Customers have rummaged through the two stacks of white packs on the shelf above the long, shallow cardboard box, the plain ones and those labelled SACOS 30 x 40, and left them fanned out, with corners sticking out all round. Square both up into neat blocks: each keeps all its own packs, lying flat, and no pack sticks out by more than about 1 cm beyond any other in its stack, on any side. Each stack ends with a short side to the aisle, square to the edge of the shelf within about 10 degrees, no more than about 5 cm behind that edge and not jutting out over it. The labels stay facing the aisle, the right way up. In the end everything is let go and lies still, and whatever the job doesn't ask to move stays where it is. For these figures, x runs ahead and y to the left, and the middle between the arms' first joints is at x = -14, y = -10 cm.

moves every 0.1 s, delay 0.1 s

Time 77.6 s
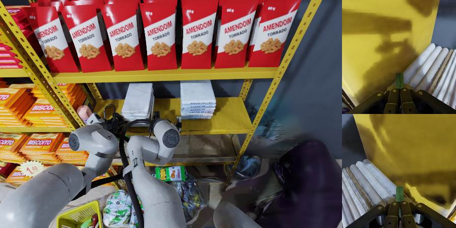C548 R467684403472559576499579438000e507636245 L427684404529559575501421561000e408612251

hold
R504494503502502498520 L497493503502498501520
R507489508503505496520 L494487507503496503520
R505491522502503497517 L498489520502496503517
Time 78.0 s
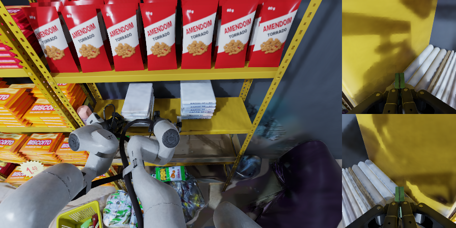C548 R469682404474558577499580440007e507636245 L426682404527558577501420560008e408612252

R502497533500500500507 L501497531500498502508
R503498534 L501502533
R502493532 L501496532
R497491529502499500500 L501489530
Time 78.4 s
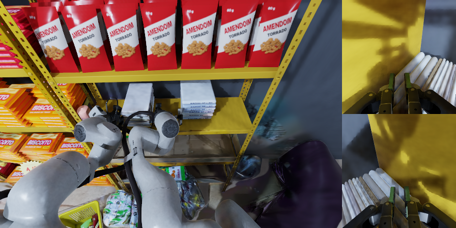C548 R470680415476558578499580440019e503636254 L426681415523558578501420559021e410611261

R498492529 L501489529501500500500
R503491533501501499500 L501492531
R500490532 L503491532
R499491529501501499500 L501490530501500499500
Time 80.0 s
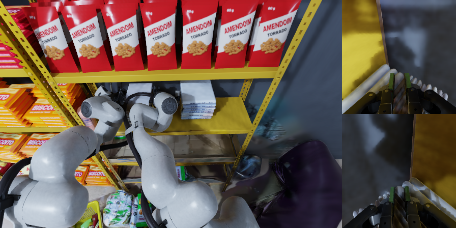C548 R468671442474554580500583444019e500638278 L429671442526553580501417555021e411614282

R504455497508501499500 L495454497508500500500
R494466498506497502500 L505466497505503498500
R493491500501497502500 L507493498500504497500
R492504501500497502500 L508508500498503498500
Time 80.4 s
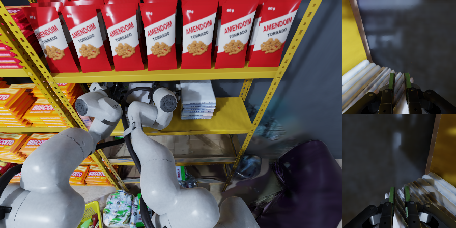C548 R469658441475548584500587450019e500637275 L428658441526547584500413549021e411613277

R490499501501497502500 L508500501500503499500
R491497500501496502500 L510499499500503499500
R490498499500496502500 L511500498500504498500
R501499495499501500500 L499502495499499501500
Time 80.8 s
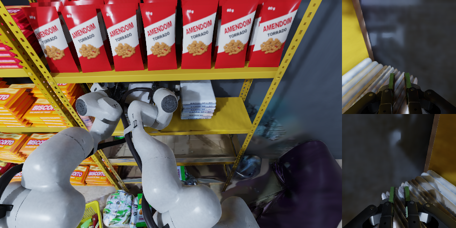C548 R467659441472548583500587450019e501637275 L429659441528547583501413549021e411613278

R512501491498506497500 L486503491498494503500
R511506478496506497500 L486508478496494503500
R505512468495504498500 L491512467494498502500
R499509470496501500500 L499510469495501500500
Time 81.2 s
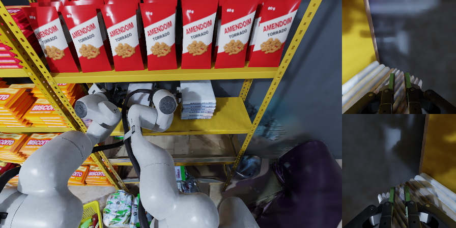C548 R470661435478552583499585447019e499638270 L426661436523551583500415552021e411612273

R500508471497500501500 L497509470497498501500
R500511471498498501500 L495511470498497502500
R499510472499497501500 L496511471499496503500
R499509470500499501500 L497510469499499501500
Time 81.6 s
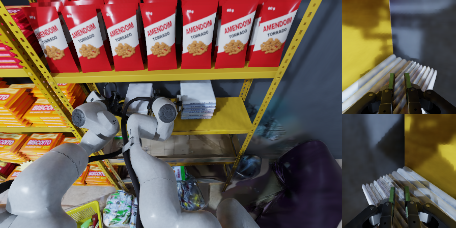C548 R470665423477555580500583444019e501638259 L425665424520555581500417556021e411611262

R500510470500501500500 L497511469
R500509472 L497510471499502499500
R498510470500502499500 L498509470499502499500
R501510471499502499500 L499511469498503498500
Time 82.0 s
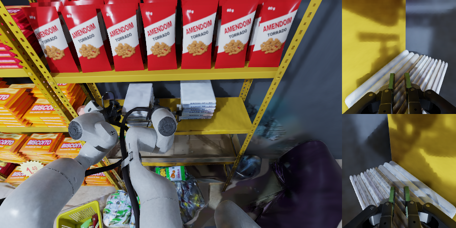C548 R469669411478555580499582443019e503639247 L425669412520555581501417556021e411612251

R501510473 L499511471
R494504485499499501500 L507504484500502499500
R490501498500497502500 L514500497500502499500e493500500
R489498505500496503500 L514500502500503498500e493499506
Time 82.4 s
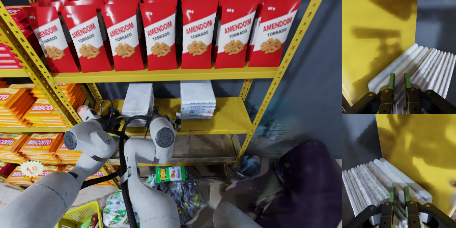C548 R468672402478556580499582442019e504643239 L426672403524556579501418557021e409613243

R489500502501496503500 L509501500500503498500
R491500500501497502500 L509500499500503498500
R489500498500497502500 L512500498499503498500
R502496498500501499500 L500496499500500500500
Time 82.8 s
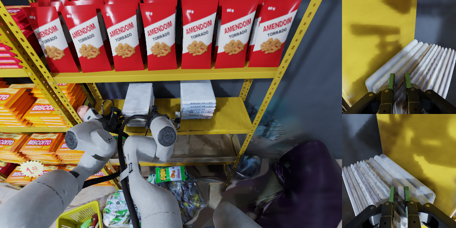C548 R467672403474555579499582443019e505640240 L428672403526555579501418557021e407613244

R516492498500505496500 L488492499500497502500
R515471498502506496500 L488471498502497502500
R507456498503503498500 L494455497503498501500
R490466500502497502500 L509467497
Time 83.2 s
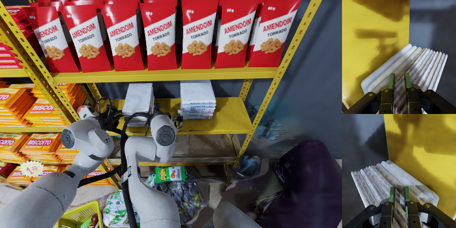C548 R471664402481554582499583445019e503644238 L425664403523554581500416555021e409613242

R486491502500495503500 L511493499500501500500
R486505502500496502500 L510508500499502499500
R488500500501497502500 L509500500500503498500
R491499499500497502500 L509499499500504498500
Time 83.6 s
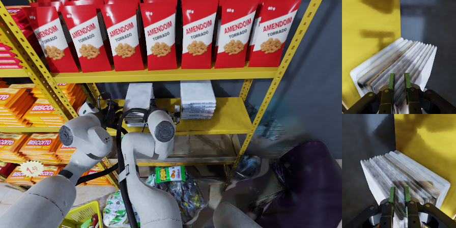C548 R467659402476553582499584446019e505642238 L428659403525552582500416554021e411614239

R489500498500496502500 L511499498500503498500
R493499498500498501500 L507499499500501499500
R497499498500500500500 L504499499499500500500
R500499498500502499500 L501499499499499501500
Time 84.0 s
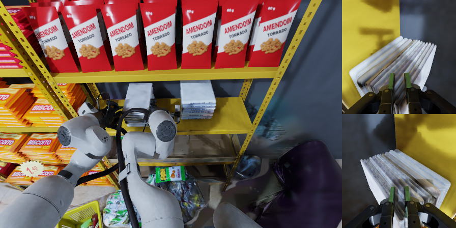C548 R466659402474553581499584446019e506641239 L428659403526552581500416554021e409614239

R503499498500503499500 L498498499
R506499499500503498500 L495498499500498501500
R509499500500502498500 L492499500500498502500
R505499500 L495501499
